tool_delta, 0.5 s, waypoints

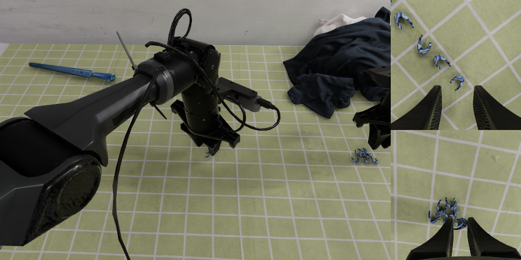R 354 482 416, 1 100 0, 99 -1 14, 15. L 21 489 417, 11 99 12, 76 -1 -65, 28. Camera 525, -1 73 68, 100 1 0

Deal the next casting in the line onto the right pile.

R502502504501501500485 L500501505501500500501
